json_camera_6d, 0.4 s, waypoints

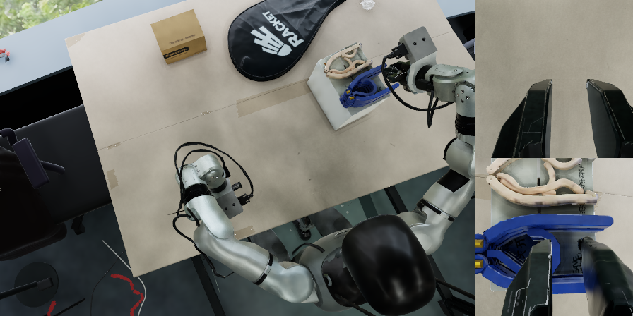R 341 -199 726, -28 -39 88, 89 -45 8, 15. L -28 119 861, 21 54 81, -88 47 -9, 19. Camera 942, 0 -18 -98
{"right": {"position": [0.341, -0.199, 0.726], "rotation": [-0.360, -0.805, -0.472, 0.890, -0.447, 0.084], "gripper": 0.015}, "left": {"position": [-0.028, 0.119, 0.861], "rotation": [0.431, 0.697, -0.574, -0.879, 0.468, -0.091], "gripper": 0.019}}

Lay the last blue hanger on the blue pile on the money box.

{"done": true}
